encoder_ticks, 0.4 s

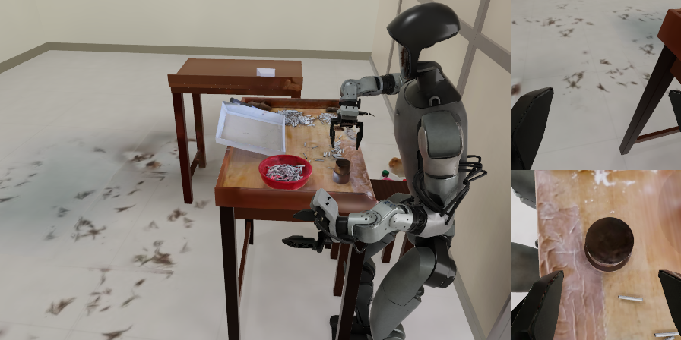R joints 7 -65 -13 -36 18 21 76, 156 -160 99, 2 62 -79, 100 -6 -2, 64. L joints -4 7 32 -30 -1 37 -44, 289 222 82, 93 -23 -30, -23 -97 3, 82. Camera 272 914 671, 12 -84 -53, -99 -14 -1
2130,1310,1896,1644,2248,2287,2917,64,1997,2132,2409,1709,2040,2465,1548,82

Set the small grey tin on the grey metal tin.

2140,1286,1889,1653,2276,2272,2908,65,1997,2132,2409,1709,2040,2465,1548,82
